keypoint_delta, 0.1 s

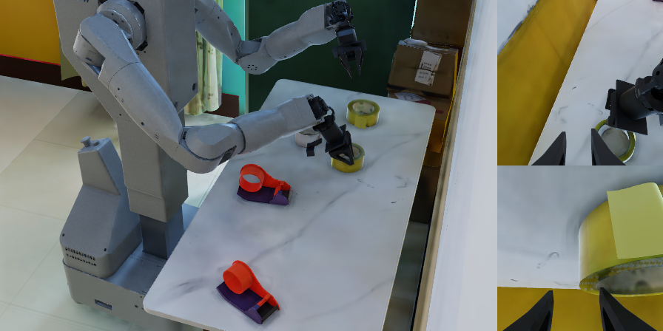R 317 1347 1757, 57 81 -10, 17 1 99, 38. L 322 1106 1862, 15 54 -83, -96 28 1, 20. Base. Head 0 54. Camera 1408, 0 62 79, 100 0 0

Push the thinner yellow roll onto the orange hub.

R500506501498500495500500504 L500500500496501500504499500 B500500500
